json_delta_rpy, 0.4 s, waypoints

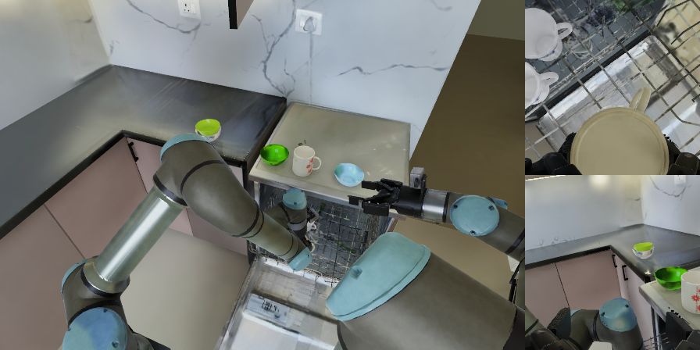R 544 -135 -408, 19 94 -29, 95 -25 -18, 88. L 612 10 -839, 13 -10 -99, -61 -79 0, 77. Camera -83 -106 199, 68 26 -69, 36 -93 0

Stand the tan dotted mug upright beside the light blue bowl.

{"right": {"position": {"x": 0.1, "y": 0.1, "z": -0.1}, "rotation": {"roll": 0.0, "pitch": 0.0, "yaw": 0.1}}, "left": {"position": {"x": -35.8, "y": -62.1, "z": 126.5}, "rotation": {"roll": -10.9, "pitch": -8.4, "yaw": -16.4}, "grip": 0.42}}
